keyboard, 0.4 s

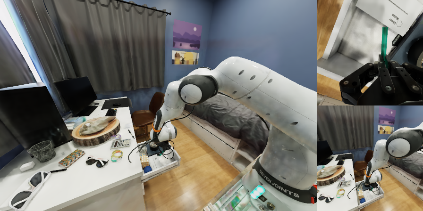R 41 689 592, 0 100 0, -79 0 62, 8. Camera 523, -1 39 92, 100 1 0

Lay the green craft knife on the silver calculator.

> a37 r76 s5 e5 x8
